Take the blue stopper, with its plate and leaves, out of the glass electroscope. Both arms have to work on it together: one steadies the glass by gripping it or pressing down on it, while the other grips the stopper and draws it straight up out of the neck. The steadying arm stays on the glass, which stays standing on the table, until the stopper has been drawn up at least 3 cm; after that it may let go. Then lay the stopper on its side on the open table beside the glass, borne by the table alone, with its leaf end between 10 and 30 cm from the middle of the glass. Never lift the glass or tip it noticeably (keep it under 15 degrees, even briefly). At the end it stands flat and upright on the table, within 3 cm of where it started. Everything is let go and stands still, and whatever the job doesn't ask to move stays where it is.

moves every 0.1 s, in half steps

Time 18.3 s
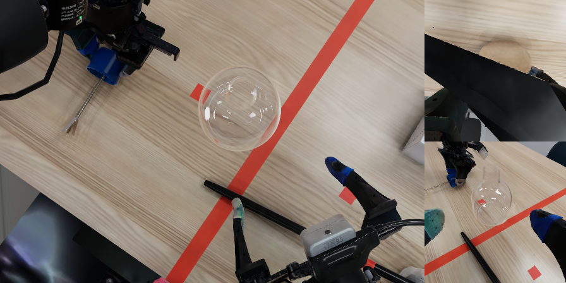C580 R517672271460527588591500541094e535630178 L469703307484594471589501455039e446628286

L501500497498500501529
L501498497498500501529
L500496500500500500525
L498496501500500500506
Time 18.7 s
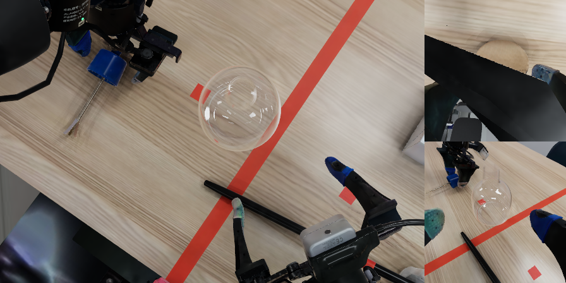C580 R517672271460527588591500541094e535630178 L470703306484594471589501454066e446628286

L498478501
L497458499
L493428504
L488408508
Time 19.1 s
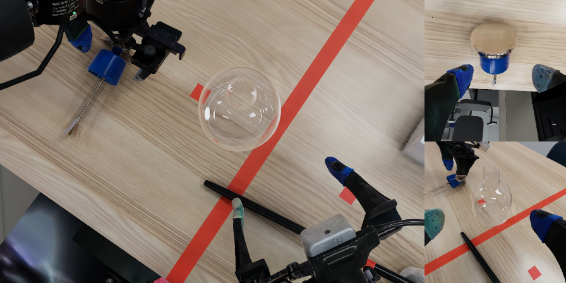C580 R517672271460527588591500541094e535630178 L471694305484594470588500453067e441625288

L488402510e448428544
L488400518
L488434522506498501500
L493468522
